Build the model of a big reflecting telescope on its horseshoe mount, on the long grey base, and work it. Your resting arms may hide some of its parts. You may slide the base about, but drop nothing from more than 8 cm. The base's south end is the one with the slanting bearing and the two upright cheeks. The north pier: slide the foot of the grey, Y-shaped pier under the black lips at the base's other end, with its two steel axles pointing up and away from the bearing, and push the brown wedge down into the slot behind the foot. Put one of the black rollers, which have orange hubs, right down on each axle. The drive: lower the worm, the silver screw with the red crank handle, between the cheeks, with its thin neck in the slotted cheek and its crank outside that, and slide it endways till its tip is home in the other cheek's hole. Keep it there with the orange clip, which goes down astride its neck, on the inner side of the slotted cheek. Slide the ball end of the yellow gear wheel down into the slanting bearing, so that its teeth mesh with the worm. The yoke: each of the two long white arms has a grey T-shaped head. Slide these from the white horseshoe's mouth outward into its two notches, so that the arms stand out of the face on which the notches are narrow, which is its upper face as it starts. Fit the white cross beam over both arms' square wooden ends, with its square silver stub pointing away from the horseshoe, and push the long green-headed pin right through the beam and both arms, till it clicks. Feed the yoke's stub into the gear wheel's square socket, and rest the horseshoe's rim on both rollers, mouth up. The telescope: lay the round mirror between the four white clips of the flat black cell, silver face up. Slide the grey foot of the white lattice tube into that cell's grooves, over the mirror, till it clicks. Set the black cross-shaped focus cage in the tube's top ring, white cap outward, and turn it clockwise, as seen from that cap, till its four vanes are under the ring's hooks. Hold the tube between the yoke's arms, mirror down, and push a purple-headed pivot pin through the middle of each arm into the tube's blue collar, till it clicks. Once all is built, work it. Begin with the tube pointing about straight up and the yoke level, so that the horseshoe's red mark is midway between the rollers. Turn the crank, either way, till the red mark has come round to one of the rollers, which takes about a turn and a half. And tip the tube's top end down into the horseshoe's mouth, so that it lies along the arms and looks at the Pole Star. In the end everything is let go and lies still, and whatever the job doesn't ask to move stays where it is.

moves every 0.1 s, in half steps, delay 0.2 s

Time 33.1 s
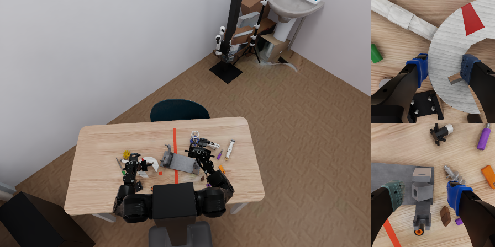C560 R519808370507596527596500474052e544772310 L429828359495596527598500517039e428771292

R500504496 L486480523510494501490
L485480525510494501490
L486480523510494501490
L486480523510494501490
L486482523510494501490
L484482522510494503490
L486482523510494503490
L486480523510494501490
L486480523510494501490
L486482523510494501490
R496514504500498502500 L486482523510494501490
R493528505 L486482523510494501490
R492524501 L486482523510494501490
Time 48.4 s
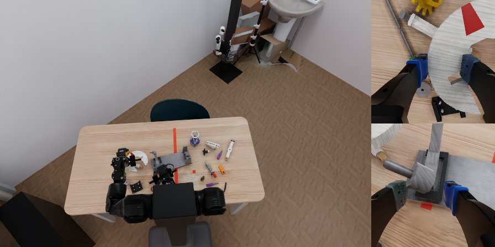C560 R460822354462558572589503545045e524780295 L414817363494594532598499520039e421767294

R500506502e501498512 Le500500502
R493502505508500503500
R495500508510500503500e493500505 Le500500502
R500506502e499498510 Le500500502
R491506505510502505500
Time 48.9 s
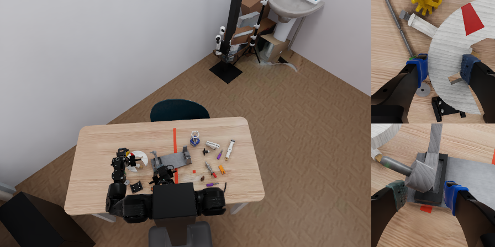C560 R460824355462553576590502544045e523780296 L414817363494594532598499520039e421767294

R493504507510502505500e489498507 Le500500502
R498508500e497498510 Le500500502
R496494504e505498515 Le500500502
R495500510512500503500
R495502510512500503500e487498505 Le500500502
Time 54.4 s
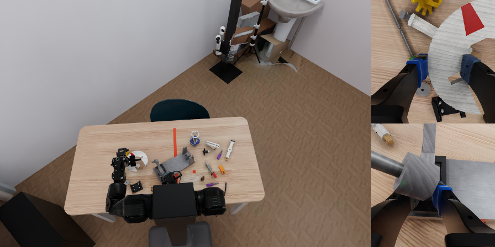C560 R465829349447544572581503558016e532779295 L414817363494594532598499520039e421767294

R498496498
R498496498
R498496498
R498496498
R498496498
R498496498
R498496498
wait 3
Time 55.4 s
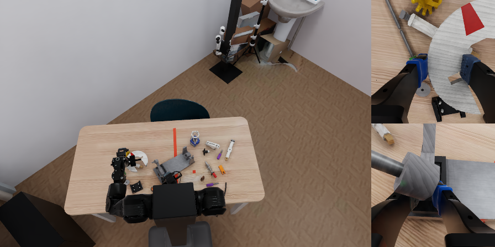C560 R466829348447544572581503558016e533779295 L414817363494594532598499520039e421767294

R504498496500494500490
R509498493500490500490
R511498489500488500490
R513500489500488500490
R515500489500488500490
R515500489500488500490
R515500489500488498490
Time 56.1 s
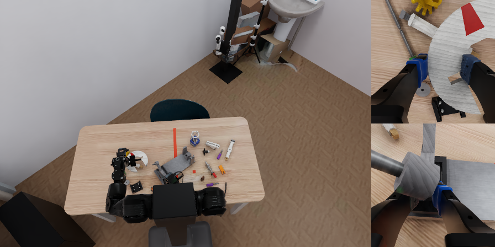C560 R468829346440544567576503566016e537778295 L414817363494594532598499520039e421767294

R515498491500490498490
R515500491500488500490
R515500491500488500490
R517500492500488500490
R517498494500488500490
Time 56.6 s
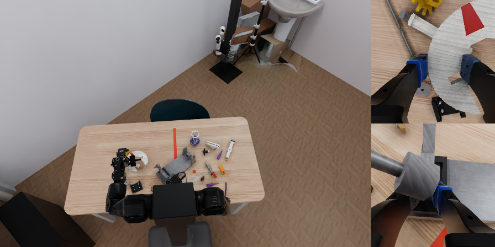C560 R472829343435544561569503572016e543777295 L414817363494594532598499520039e421767294

R515498493500488500490
R515498495500488500490
R517500496500488500490
R517498496500486500490
R517498496500486500490
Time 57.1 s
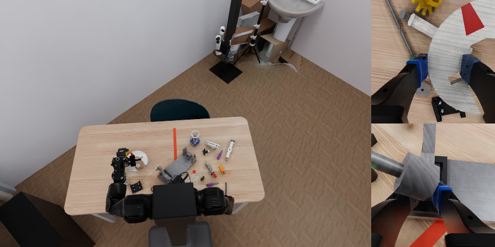C560 R475829341429545555562503578016e547775296 L414817363494594532598499520039e421767294

R517498496502486500490
R516498498502488500490
R516498498502488498490
R516498500500488498490
R516496500500488500490e512494497
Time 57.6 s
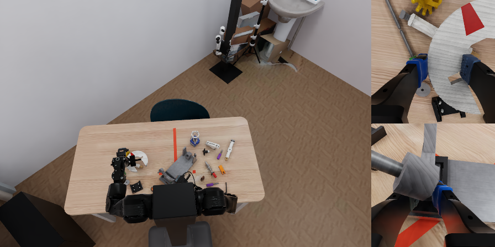C560 R479829339424544547554503584016e551773297 L414817363494594532598499520039e421767294

R518496500502488500490e510494497
R520500500500490500490
R512498503500494500490
R512498503500494500490
R514498503500492500490
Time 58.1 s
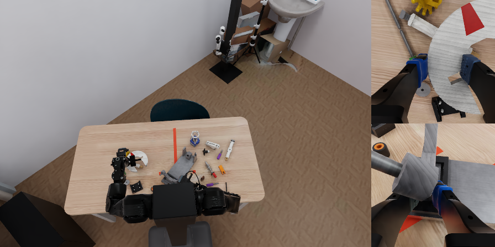C560 R482829337420545539546503589017e554771297 L414817363494594532598499520039e421767294

R512496503502492502490
R512498505502492500490
R516498506502492500490
R511498507502494500490
R507496509
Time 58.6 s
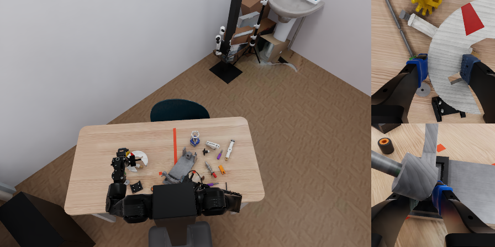C560 R485829336417545534540503592017e555770298 L414817363494594532598499520039e421767294

R503498508
R503498508
R501498508
R501498508
R501498508
R503498508
R503498508
R501498508
R501498508
R501498508
R503498508
R501498508
R506498503500496500490
R512498499500492500490
R510498499500492500490
R504498502
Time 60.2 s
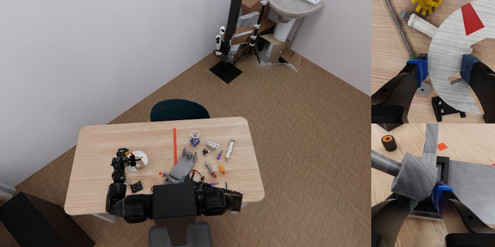C560 R486829336416545531536503593017e556769299 L414817363494594532598499520039e421767294

R502498504
R502498504
hold
R500498504
R500498504
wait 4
R498500500 L526512501500496502490
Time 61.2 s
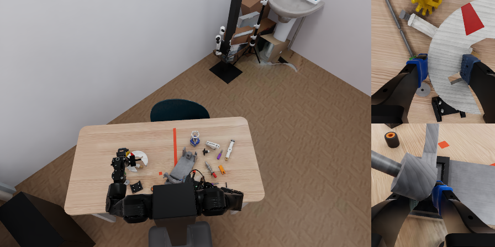C560 R487829336415545529534503594017e557769300 L414817363494594532598499520039e422767294

R494500497498500502490 L550522501498494502490
R494500497498500502524 L576532500498494498490
R496500498500500500524 L580532502500492498490
R498502498500500500519 L578534502502492498490
R503510494 L578534502500494498490
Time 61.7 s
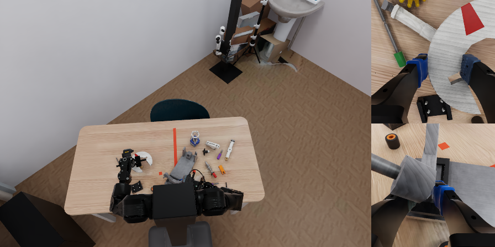C560 R486827336414543529533504594037e557769300 L424822363490595530596502527039e427770294

R505512494496502496500 L578534502500492498490
R505514492497502494500 L576532504500492498490
R522506486497500494500 L572530503500494498490
R538498480496500496500 L570530501500494498490
R566498481499508492505 L544532501e546512505
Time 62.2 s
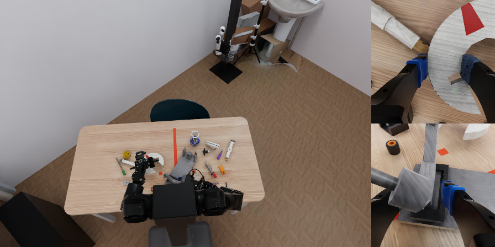C560 R485826336413541529533503594039e558767299 L440830363488595529594501534039e437774295

R582502482499516486505 L522536502e536508506
R588496487499524488500 L506530501
R586488489497530494500e542458458 L504520498
R572490487494524495500e534464465 L504512500
R572498483494524497500 L502508498
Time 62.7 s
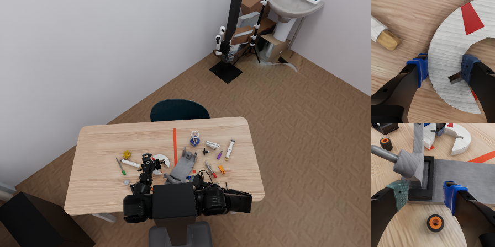C560 R501820336419541543547500588044e566761295 L446836364488594531593501536039e443776297

R580502486498526498500 L500506496
R578508486498524498500 L500504496
R569524489496518498500 L500504496
R563536494494516497500 L500504496
R555538498494514497500 L500504496
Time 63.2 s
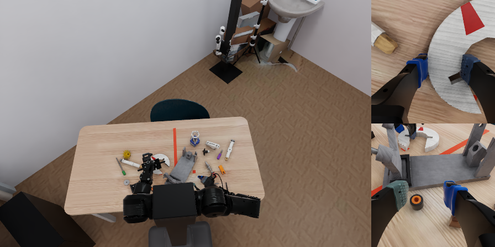C560 R516816337427535559563501578044e571755290 L446837364488594531593501536039e444776297

R543532496496512498500 L500504496
R531528495496510498500 L500504496
R523528494496508498500 L500504496
R519528494494504497500 L500504496
R515528493494504497500 L500504496
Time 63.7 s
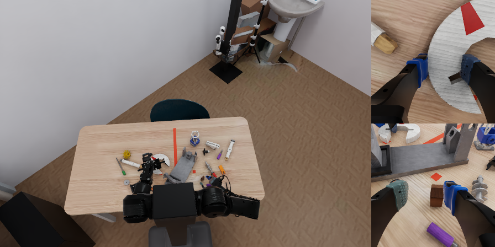C560 R525820338432533565569501572044e570756289 L446837364488594531593500536039e444776297

R514526497496504498500 L500504496
R512524497496504498500 L500504496
R514524497496504498500 L500504496
R511522495 L500504496
R509518493496502496500 L500504496
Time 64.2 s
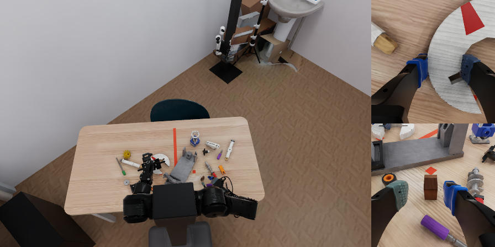C560 R527823339433532567571502570044e568759289 L446837364488594531593500536039e444776297

R505514492494500495500 L500504496
R505512490494500495500 L500504496
R505512490494500495500 L500504496
R505514490494500495500 L500504496
R505514490494500495500 L500504496
R505514490494500495500 L500504496
R505514490496500496500 L500504496
R505512490496500496500 L500504496
R503510492 L500504496
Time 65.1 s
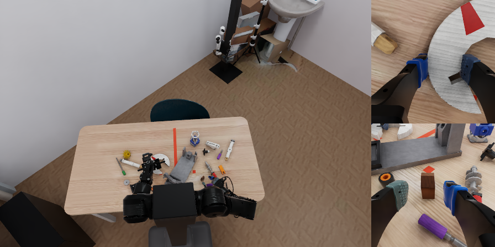C560 R528824339434532567572502570044e568760289 L446837364488594531593500536039e444776297

R503510492 L500504496
R503510492 L500504496
R503510492 L500504496
R503508494 L500504496
R503508492 L500504496
R501506494 L500504496
R501506494 L500504496
R501506494 L500504496
R503506494 L500504496
R502506496 L500504496
R500504496 L500504496
R500504496 L500504496
R502504496 L500504496
R502506496 L500504496
R502506496 L500504496
R500504496 L500504496
R500504496 L500504496
R500504496 L500504496
R502504496 L500504496
R500504496 L500504496
R491512505 L500504496
R483518512498502498500 L500504496
R478518516 L500504496
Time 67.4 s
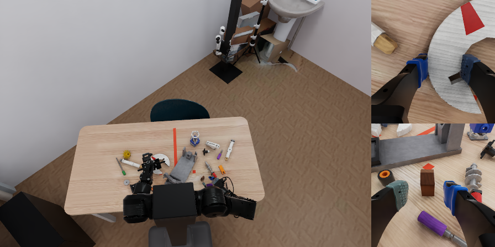C560 R528826339434534567572502570044e567760289 L446837364488594531593500536039e444776297

R481512512 L500504496
R487510511 L500504496
R489510511 L500504496
R491508511 L500504496
R489508511 L500504496
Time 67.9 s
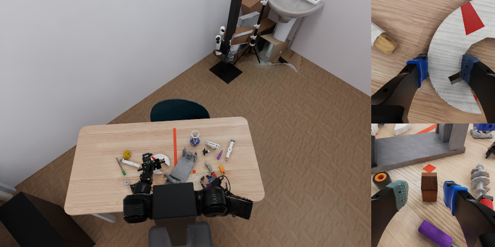C560 R524828342435534568573502569044e564764290 L446837364488594531593500536039e444776297

R489508511 L500504496
R491508507 L500504496
R496506504 L500504496
R500504500 L500504496
R500504498498500500460 L500504496
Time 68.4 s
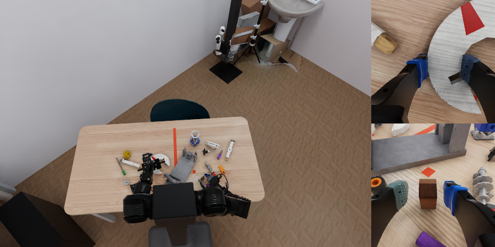C560 R522829345435534568573502569044e563765291 L446837364488594531593500536039e444776297

R500504498498500500460 L500504496
R500504498498500500470 L500504496
R500504498498500500480 L500504496
R500504498498500500480 L500504496
R500504498498500500480 L500504496
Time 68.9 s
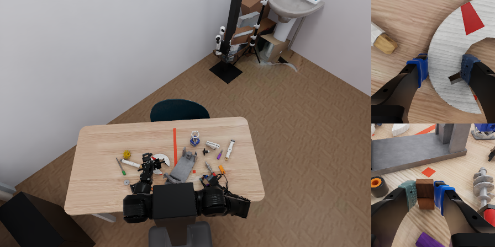C560 R522829345435534568573502569021e563765291 L446837364488594531593500536039e444776297

R500504498 L500504496
R500504498 L500504496
R500504498 L500504496
R500504498 L500504496
R500504496 L500504496
R500504496 L500504496
R500504498 L500504496
R502502498 L500504496
R502502498 L500504496
R500504496 L500504496
R500502498 L500504496
L500502496
L500504496
R502484498 L500502498500500500518
R500462498 L500500502500500500518
R489446511488500501490 L500500500500500500516
R479446524474502503490
R466438533471500507490
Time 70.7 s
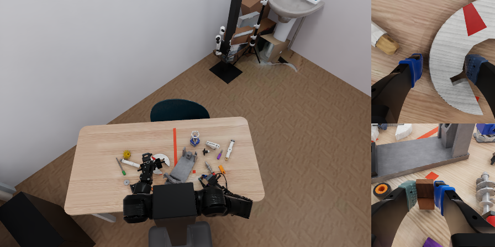C560 R520825345435538566573506568021e565762291 L445837365487594531593501536054e444776297

R460434538475500509490
R468444535483500508490
R466446535483500510490 L502484496
R462446536477500512490 L505468490
R460442536483500512490 L503466492
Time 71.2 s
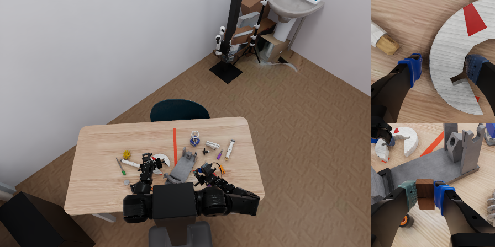C560 R512815351434551555573528562021e570756294 L446836364488595530593500536055e443776296

R456436542482500514490 L498458500509506507500
R447434545474502515490 L500446502515512510500
R440424554472504519490 L501436506525518513500
R434422556472502521490 L499436506529520515500
R436422556472502519490 L502442504530520517500e499504456
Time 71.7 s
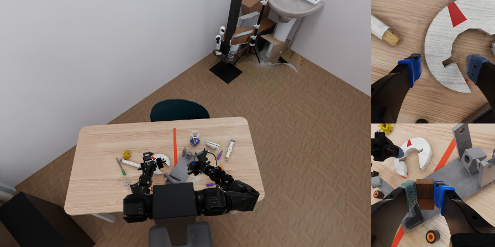C560 R501803358429557542570551550021e568757300 L448825364488591540596500529055e441776291

R436422556474504519490e443540546 L502446504530522517500e502502456
R440428554474504519490e435542544 L504454500529518513488
R439432548474504521490 L506460501527518511488
R452448535482504516490 L500472500519512510493
R456448538483502512490 L500474500519512512500
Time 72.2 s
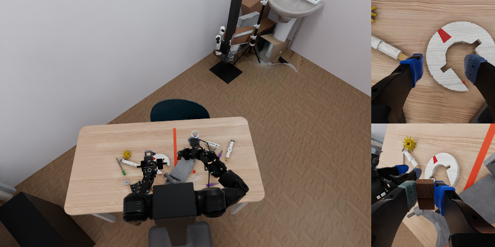C560 R487789368422557527563572530021e557764311 L449812365486576563599507514044e439776283

R454448538475502511490 L504468504523516512500
R456448538480502514490 L502472502519514512500
R450446535481500512490 L500474502521516512500
R446450535471500509490e426490551 L504468502527518515500
R457456528483500508490e438494536 L502478500519512512500
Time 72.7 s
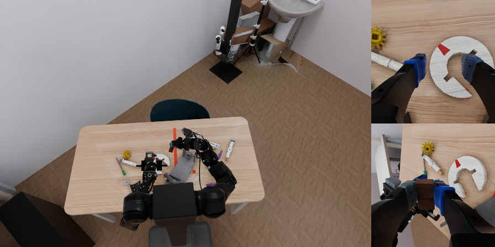C560 R478780375419556517558580514021e545765321 L450806366488563577599514504044e436775278

R464466516489502507490 L504480500517514510500
R471484505484502502490 L504470504525520513500
R483490504490500501490 L504466502530522517500
R492492503e472506501 L504470500530522517500
R498494504e473512493 L506474501528522517500
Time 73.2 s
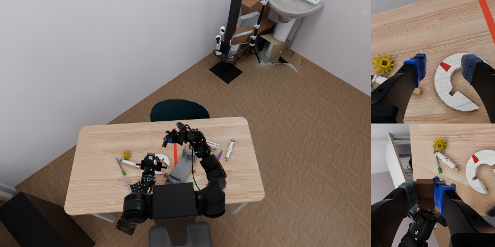C560 R471774378417555509556583501021e535764327 L451799367494544590597524494044e433773274

R494494501 L504474500528522517500
R494498497 L506476501528522517500
L506476501531520515500e490494495
Re481508494 L506478501531522515500e492496497
Re479510494 L506480501529520515500
